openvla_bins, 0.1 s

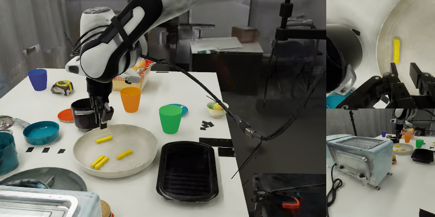R -189 43 973, -7 83 56, 52 51 -68, 26. Camera 566, 0 -89 -46

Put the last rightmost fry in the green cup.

128 135 133 128 128 128 76
